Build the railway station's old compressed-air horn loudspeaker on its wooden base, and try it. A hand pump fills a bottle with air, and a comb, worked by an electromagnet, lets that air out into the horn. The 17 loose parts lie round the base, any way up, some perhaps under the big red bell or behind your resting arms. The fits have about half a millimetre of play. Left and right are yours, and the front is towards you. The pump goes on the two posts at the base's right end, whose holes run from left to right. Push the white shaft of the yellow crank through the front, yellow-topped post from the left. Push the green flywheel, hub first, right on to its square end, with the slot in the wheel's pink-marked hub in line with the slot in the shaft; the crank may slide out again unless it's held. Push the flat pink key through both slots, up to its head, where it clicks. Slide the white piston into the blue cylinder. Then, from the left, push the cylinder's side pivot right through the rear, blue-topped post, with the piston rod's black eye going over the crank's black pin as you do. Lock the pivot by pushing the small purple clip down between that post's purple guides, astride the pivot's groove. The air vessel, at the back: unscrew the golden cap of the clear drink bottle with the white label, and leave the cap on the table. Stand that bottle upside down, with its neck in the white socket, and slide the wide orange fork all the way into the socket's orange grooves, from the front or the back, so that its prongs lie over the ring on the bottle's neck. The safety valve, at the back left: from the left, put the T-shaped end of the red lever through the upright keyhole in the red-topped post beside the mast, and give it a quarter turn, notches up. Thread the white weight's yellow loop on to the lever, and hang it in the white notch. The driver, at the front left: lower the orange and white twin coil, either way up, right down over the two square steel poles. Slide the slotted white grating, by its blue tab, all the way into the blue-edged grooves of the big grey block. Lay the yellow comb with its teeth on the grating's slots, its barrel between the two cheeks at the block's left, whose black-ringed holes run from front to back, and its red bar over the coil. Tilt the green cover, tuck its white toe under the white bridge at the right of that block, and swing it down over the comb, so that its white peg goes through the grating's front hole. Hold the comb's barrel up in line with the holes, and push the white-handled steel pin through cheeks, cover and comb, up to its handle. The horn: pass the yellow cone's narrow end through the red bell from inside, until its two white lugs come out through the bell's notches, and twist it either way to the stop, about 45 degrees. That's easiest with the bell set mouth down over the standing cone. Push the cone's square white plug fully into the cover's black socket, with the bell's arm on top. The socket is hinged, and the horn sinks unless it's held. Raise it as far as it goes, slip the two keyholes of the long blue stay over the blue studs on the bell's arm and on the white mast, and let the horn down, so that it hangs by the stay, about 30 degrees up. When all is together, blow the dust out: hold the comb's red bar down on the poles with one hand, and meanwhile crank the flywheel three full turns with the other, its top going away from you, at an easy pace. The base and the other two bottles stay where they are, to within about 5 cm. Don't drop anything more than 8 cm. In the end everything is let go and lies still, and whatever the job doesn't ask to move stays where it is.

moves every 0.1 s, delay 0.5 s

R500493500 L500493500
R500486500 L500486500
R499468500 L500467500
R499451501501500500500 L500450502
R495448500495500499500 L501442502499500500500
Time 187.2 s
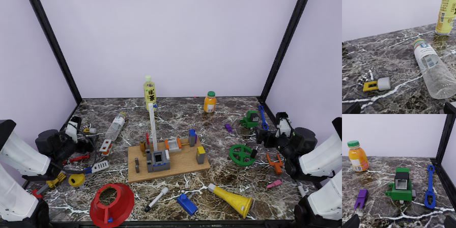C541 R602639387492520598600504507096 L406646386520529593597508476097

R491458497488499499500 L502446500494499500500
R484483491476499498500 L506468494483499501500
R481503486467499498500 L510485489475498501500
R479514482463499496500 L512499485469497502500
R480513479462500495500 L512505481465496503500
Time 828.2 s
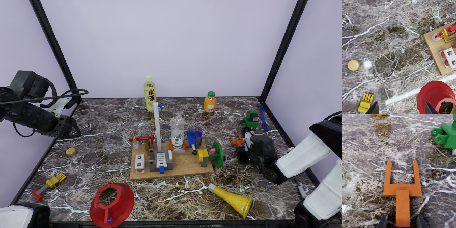C541 R577662377493555583600498509034 L416612353521588543595491470053

R501502500
hold
hold
R500501500499500500473
R500501500499500500473
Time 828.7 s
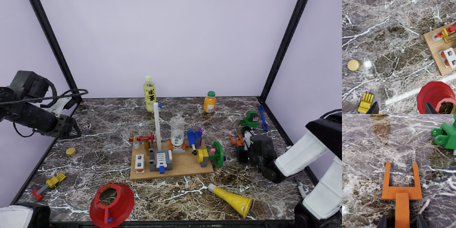C541 R577663378494555583600499509034 L416612353521588543595491470053

R501502499499500500483
R501502498499500500492
R501502498499500500492
R500502498499500500492
R501502498
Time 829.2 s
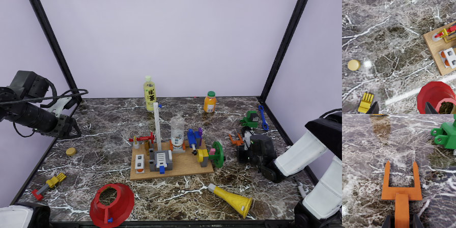C541 R577663378493555584600499509020 L416612353521588543595491470053

R501502498
R501502498
R501502499
R500502499
R501501499
R501501499
R500502499
R500502499
R500501499
R500501499
R501501499
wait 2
R501501499
R500497499
R500494499
R500482499
R499471499
R497461500
R494456503
R492463501
R492471498
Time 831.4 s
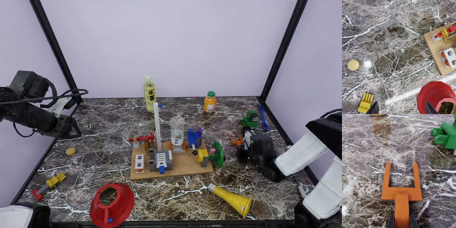C541 R577663378493556583600499509016 L416612353521588543595491470053

R492475496
R493472497
R493468499
R493465500503502499490
R493465500503502499490
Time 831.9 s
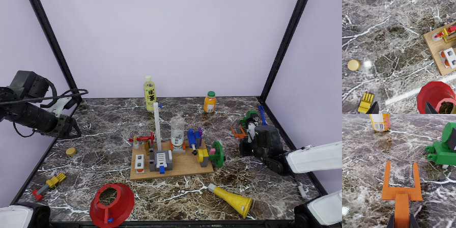C541 R577650378492555583600501509016 L416612353521588543595491470053

R493466499502502499490
R494465499503502500490
R494464499503502500490
R494464499503502500490
R493464499503501500490
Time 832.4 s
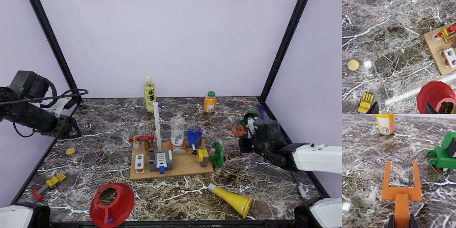C541 R574643376492557582600500510016 L416612353521588543595491470053

R493463499503501500490
R494464498503502500490
R494463498504502500490
R494463498504502500490
R495462498504502501490
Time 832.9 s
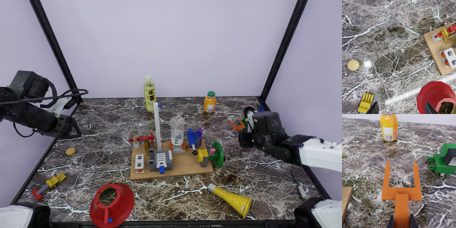C541 R571633375492558581600499510016 L416612353521588543595491470053

R495461498504502501490
R494462497504502501490
R493464496504502500490
R490470494504502500490
R488474493504502500490
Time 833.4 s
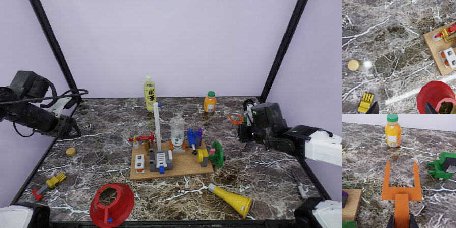C541 R568625374492558581599499510016 L416612353521588543595491470053

R485481491503502501490
R483484491503503501490
R481486491503503501490
R481488492504504500490
R483488493504504501490
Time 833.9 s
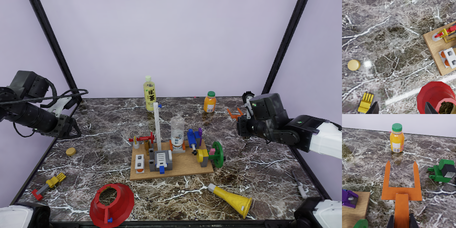C541 R564617372492558581599499511016 L416612353521588543595491470053

R486486495505504501490
R489485496505504501490
R493485499505504501490
R494485500505504501490
R495486500504504501490
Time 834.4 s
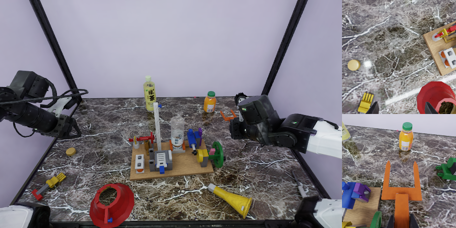C541 R556616367490558581599498513016 L416612353521588543595491470053

R493486499504503501490
R492486498504503501490
R492487498504503501490
R494487499504503501490
R497486501505503501490
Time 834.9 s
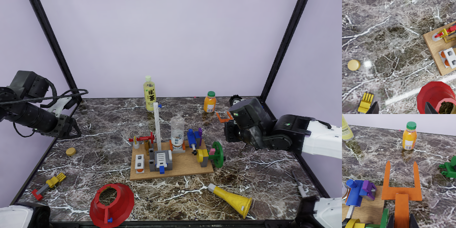C541 R552616365492558581599498512016 L416612353521588543595491470053

R499486502505503501490
R500486502505502501490
R499486502504502501490
R499486502504502501490
R499487502504501501490
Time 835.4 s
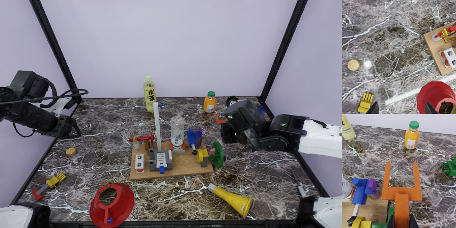C541 R549616363492558581599498511016 L416612353521588543595491470053

R500492502503501501490
R501497501
R500498500
hold
hold
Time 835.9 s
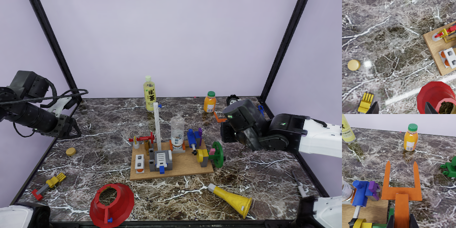C541 R549614364493556582599498510016 L416612353521588543595491470053

R492499496
R486499493
R479499490
R478501490
R481504490
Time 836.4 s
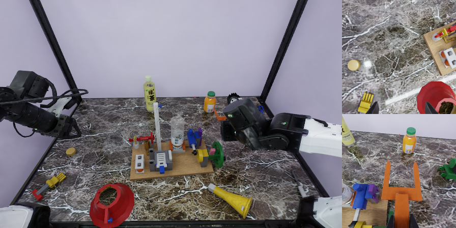C541 R549613364494555583600498509016 L416612353521588543595491470053

R483505490498502498490
R484505489499502498490
R484504489499502498490
R484505489499503498490
R484505490499503497490
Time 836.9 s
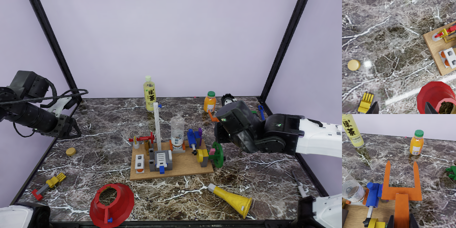C541 R542611361490553584599500512016 L416612353521588543595491470053

R484505490499503497490
R485506489499502497490
R486506489499502497490
R486506489499502497490
R486507490499503496490
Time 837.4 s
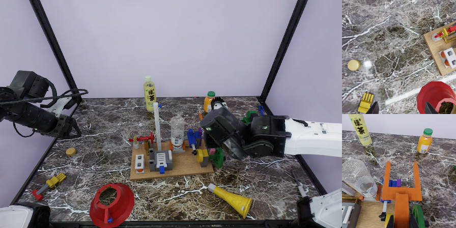C541 R533611356489553584599501512016 L416612353521588543595491470053

R487508490499503496490
R490514492499503496490
R494518493499502496490
R498523495500502496490
R498526496500502496490
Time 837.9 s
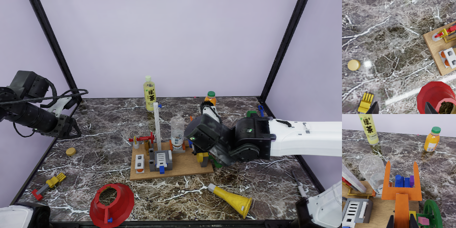C541 R524611352488553584599502513016 L416612353521588543595491470053

R498530497500502496490
R498535497500502496490
R498536497500502496490
R498534497500501497490
R497533497
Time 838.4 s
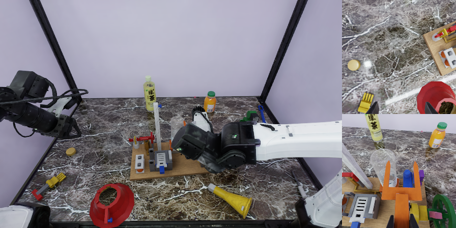C541 R518614349489554583599502512016 L416612353521588543595491470053

R497533497
R497533497501501497490
R497533497501501497490
R498533497501501497490
R498533497501502497490
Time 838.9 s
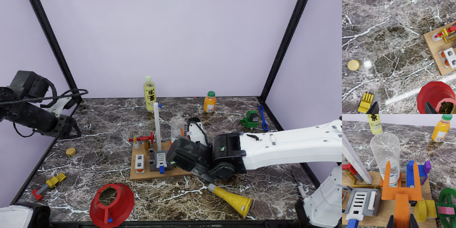C541 R516623347490555583599501512016 L416612353521588543595491470053

R499533497501502497490
R499533497500502497490
R501532497500501497490
R501529497
R503526498501501497490
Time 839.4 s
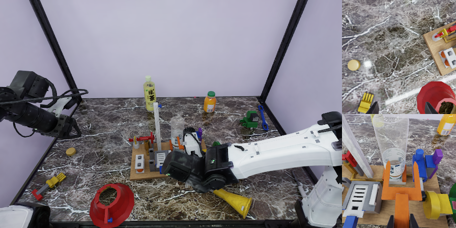C541 R513632346489554583599501512016 L416612353521588543595491470053

R503523498501501497490
R504521498501501497490
R505520499501501496490
R506520499501501496490
R507518499500501495490
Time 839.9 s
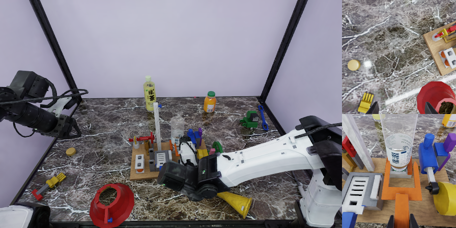C541 R510641345489555583599501512016 L416612353521588543595491470053

R508518499500501495490
R507518498500501495490
R507516498500501496490
R508515499500501495490
R509512499501501495490
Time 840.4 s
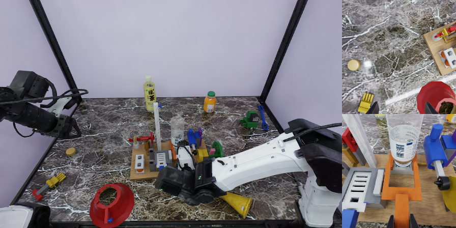C541 R508645344489554583599502512016 L416612353521588543595491470053

R509511500501501495490
R510511500501501495490
R510511500500501495490
R509510500500501495490
R506507500500501497490
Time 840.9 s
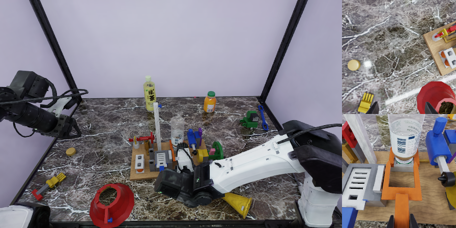C541 R508647344489554583599502512016 L416612353521588543595491470053

R505503500
R504501500
R503500500
hold
hold
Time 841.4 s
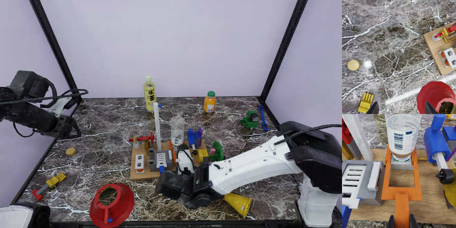C541 R509649344491554583599500511016 L416612353521588543595491470053

hold
hold
hold
hold
R499501502
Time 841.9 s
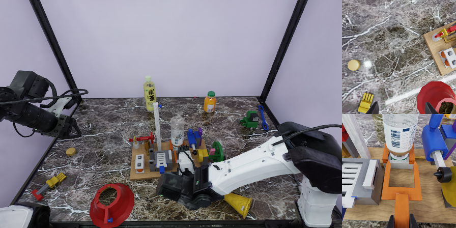C541 R510650344492554584599499511016 L416612353521588543595491470053

R499504504
R497507505
R496510505500500500490
R494512505
R495512506
R494510507
R493508508500501501490
R493506507
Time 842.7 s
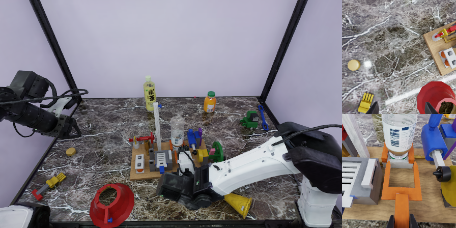C541 R510651344492554584599498511016 L416612353521588543595491470053

R494504506
R493500505
R492497505500500503490
R492497505500500503490
R492497505500500504490
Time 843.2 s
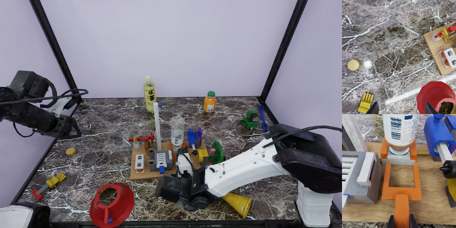C541 R510655344494555583599496510016 L416612353521588543595491470053

R493497505500500503490
R494499503
R496500501
R498502499
R500502498
R500502498
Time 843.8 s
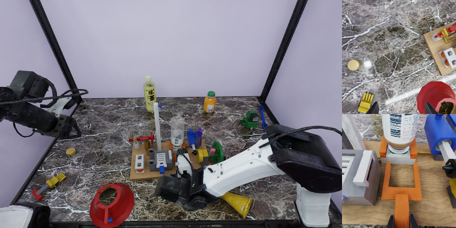C541 R509655345494554584600497509016 L416612353521588543595491470053

R500502499
R500502499
R500501499
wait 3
R499501502
R498501505499501500490
R498501506500502501490
R498500505
R500500503
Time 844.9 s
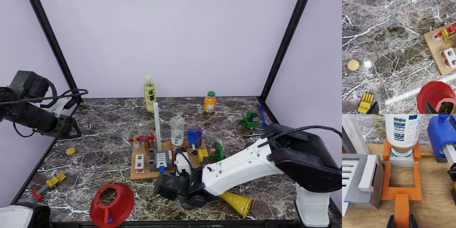C541 R508655346493554584600498510016 L416612353521588543595491470053

hold
R500499502
hold
hold
hold
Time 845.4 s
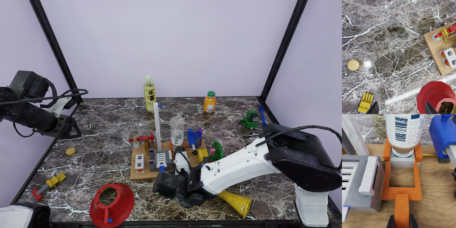C541 R507656347493555583600498509016 L416612353521588543595491470053

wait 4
R501499500
R502498501
R502498501
R502498501
R502498500
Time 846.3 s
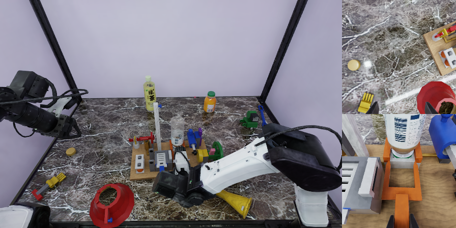C541 R507656348494555583600499508016 L416612353521588543595491470053

R501498500
R501498500
R501498500
R501498500
R501498500
R501498500
R501498500
R501498500
R501498500
R501498500
R501497500
R500497500
R499497501
R499497503
R498497505500501501490
R497497506
R496497506500502502490
R495497507
R495498508501502502490
R494498510501503503490
R494498511501503503490
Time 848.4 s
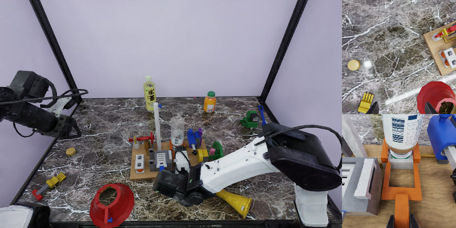C541 R508656348495555583600498508016 L416612353521588543595491470053

R493498513501503503490
R493498512501503504490
R493498512501503504490
R493499512502503504490
R493499512502503504490
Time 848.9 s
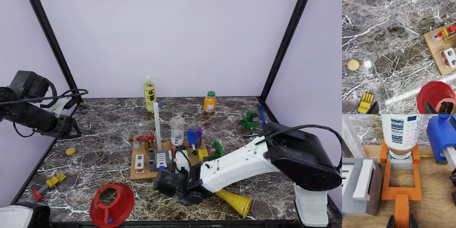C541 R508656348495555583600497508016 L416612353521588543595491470053

R493499512502503505490
R493499512502503505490
R493499512502503505490
R493499512502503505490
R493499512502503505490
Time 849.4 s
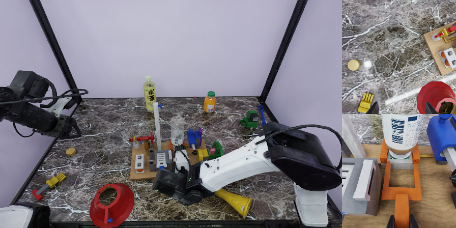C541 R508655348495556583600497508016 L416612353521588543595491470053

R493499512502503505490
R493499512502503505490
R493499512502503505490
R493499512502503505490
R493499510502503505490
R492499508502502505490
R493498507501501506490
R494498506501500506490
R494498505501499507490
R495498503501498507490
R495498503501497506490
R495498502500497504490
R494498503500498502490
R494497503500499500490
R494497503500499499490
R493497503500499498490
R493497503
R494498503
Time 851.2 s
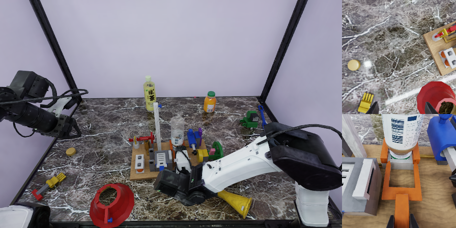C541 R508656348494555583600498509016 L416612353521588543595491470053

R497501501501499500490
R498501502501500501490
R498501502
R497501501501500503490
R497501501
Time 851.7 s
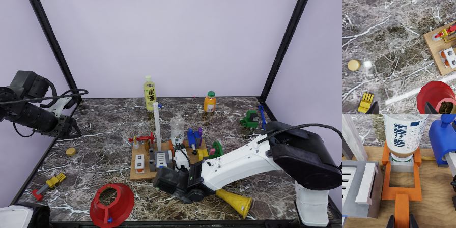C541 R508655349494556583599497510016 L416612353521588543595491470053

R497501500
R498501500
R498501500
hold
hold
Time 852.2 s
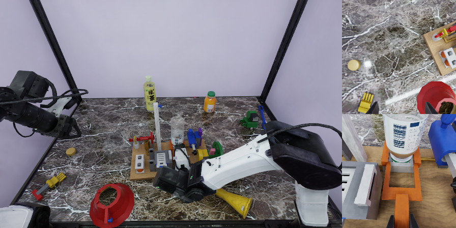C541 R508655350494556583599497510016 L416612353521588543595491470053

hold
hold
R500500501
R499499502500501500490
R499498504
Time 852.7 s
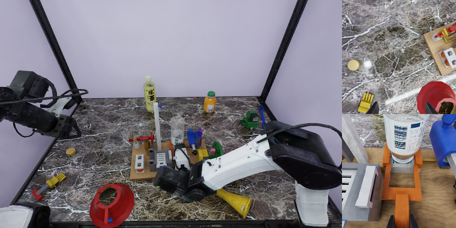C541 R507655350493555583600498510016 L416612353521588543595491470053

R499498505500502501490
R500498505
R502499505
R501500504
R500502503500501499490
R498503502
R496503501
R495503500
R495502499499500500490
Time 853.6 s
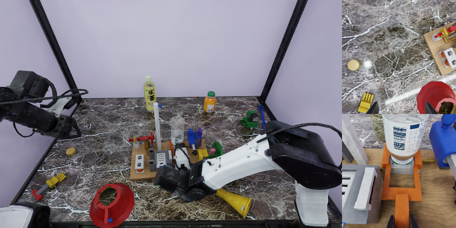C541 R507655350493555583600499509016 L416612353521588543595491470053

R496499499
R496498498
R498497499
R500496501499500501490
R500498501
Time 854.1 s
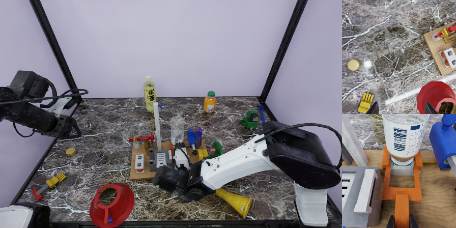C541 R507655351493554584600499509016 L416612353521588543595491470053

R500500501498500500490
R499500500
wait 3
R500500502
R499500504
R499500508
R499500511499499500490
R499500510
R499500510
R499500510
R499500511
R499501511500499500490
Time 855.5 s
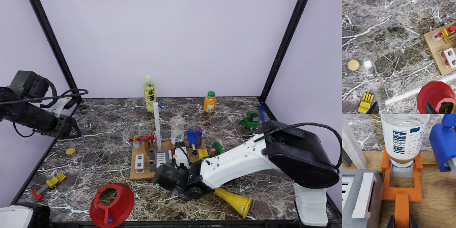C541 R507655352494554584600499508016 L416612353521588543595491470053

R499501513
R499501513
R499501513
R499501513
R499501513
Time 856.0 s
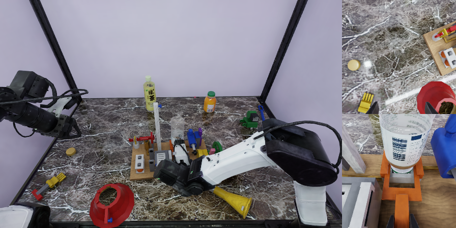C541 R507655355493555584600498509016 L416612353521588543595491470053

R499501512
R499501512
R499501512
R499500512
R499500511
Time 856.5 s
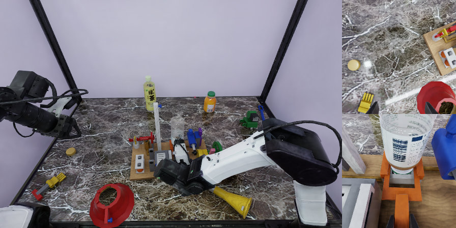C541 R507655355493555583600498510016 L416612353521588543595491470053

R499500511
R499500511
R499500511
R499500510
R499500510
